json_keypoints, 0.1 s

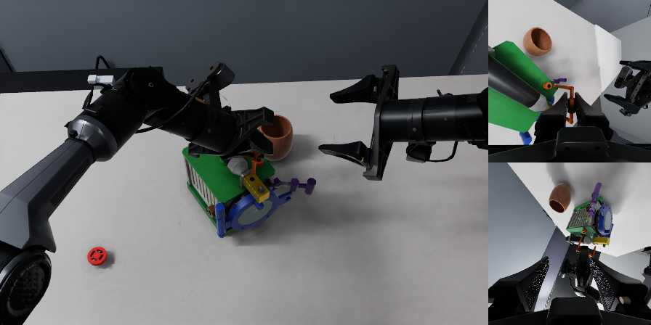R 396 -146 246, 44 75 -49, -89 29 -35, 76. L 396 -37 198, 12 -73 -68, -22 -68 70, 12. Camera -8 16 719, 59 -4 -81, -6 -100 0
{"right": {"points": [342.6, -235.6, 305.3, 438.5, -160.0, 263.0, 353.4, -131.7, 229.2]}, "left": {"points": [381.3, 50.7, 278.5, 392.4, -47.4, 208.6, 399.3, -25.7, 186.4]}}

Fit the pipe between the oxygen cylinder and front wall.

{"right": {"points": [342.8, -235.9, 305.4, 438.7, -160.3, 263.0, 353.5, -132.0, 229.3]}, "left": {"points": [381.7, 53.4, 276.3, 394.7, -41.2, 203.0, 398.9, -27.6, 188.9]}}
